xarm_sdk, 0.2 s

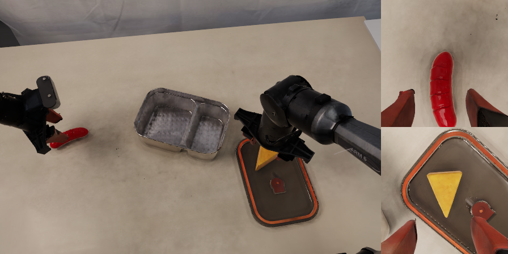R 271 -227 112, 13 -11 -99, -70 -71 -2, 53. L 402 238 64, 17 -39 -90, -95 -31 -4, 49. Camera -14 -24 717, 50 -6 -86, -13 -99 0
right.set_servo_cartesian([270.6, -227.0, 112.0, -179.0, -9.8, -44.7])
right.set_gripper_position(457)
left.set_servo_cartesian([401.6, 238.0, 64.0, -177.2, -25.1, -73.2])
left.set_gripper_position(417)

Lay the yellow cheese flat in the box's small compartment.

right.set_servo_cartesian([269.7, -227.0, 109.9, -179.4, -9.7, -44.6])
right.set_gripper_position(461)
left.set_servo_cartesian([398.8, 238.2, 72.4, -178.0, -25.2, -72.7])
left.set_gripper_position(425)
